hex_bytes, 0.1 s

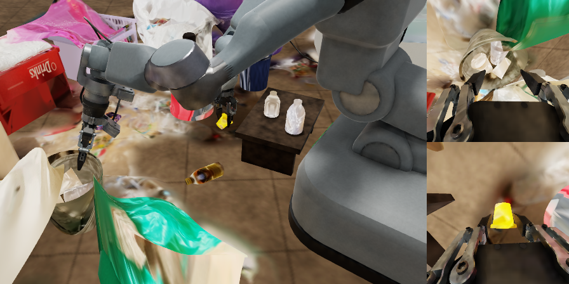R 40 873 1261, -4 100 -5, -67 1 74, 49. L -369 713 839, -33 90 -27, 20 -22 -96, 76. Camera 928, 0 61 79, 100 0 0

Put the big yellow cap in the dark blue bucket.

7FC808801800800800EFE800800800800800800403
